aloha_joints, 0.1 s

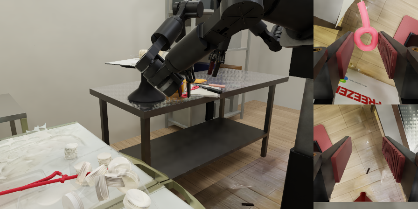R joints -34 76 83 -88 43 118 -21, 508 -91 174, 12 20 -97, 93 -36 5, 43. L joints 30 79 -62 -92 -53 108 -6, 458 156 115, 9 -21 -97, -91 -41 1, 33. Camera -324 926 394, 75 -59 -29, -62 -79 -1
[0.530, 1.383, -1.080, -1.613, -0.921, 1.894, -0.106, 0.38, -0.592, 1.331, 1.449, -1.530, 0.751, 2.055, -0.367, 0.50]

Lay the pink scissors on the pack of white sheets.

[0.442, 1.448, -1.024, -1.504, -0.949, 1.856, 0.036, 0.00, -0.521, 1.404, 1.385, -1.461, 0.750, 2.051, -0.434, 0.53]
